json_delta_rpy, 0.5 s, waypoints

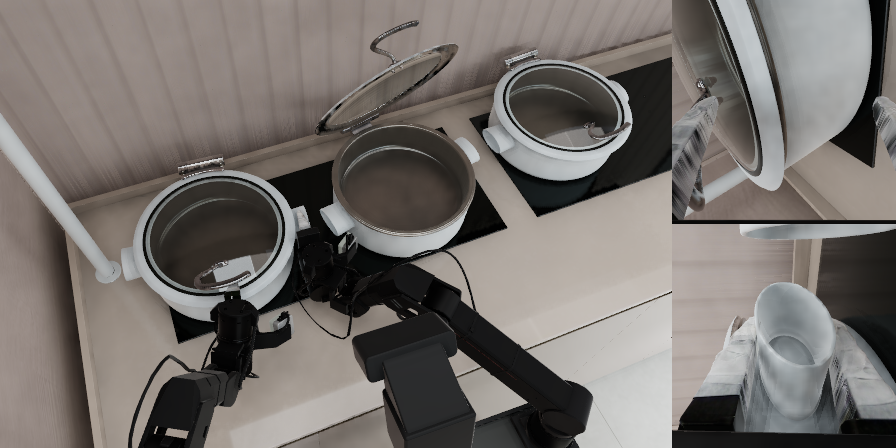R 541 10 78, 99 -6 -14, -14 0 -99, 42. L 370 191 113, 80 -13 -58, -57 13 -81, 98. Camera -111 148 1120, 51 -17 -84, -32 -95 0

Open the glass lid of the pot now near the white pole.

{"right": {"position": {"x": 0.0, "y": -1.1, "z": 0.8}, "rotation": {"roll": 0.3, "pitch": -0.2, "yaw": -0.9}, "grip": 0.00}, "left": {"position": {"x": 63.2, "y": -4.5, "z": 152.1}, "rotation": {"roll": -5.7, "pitch": -16.8, "yaw": 1.8}, "grip": 0.63}}
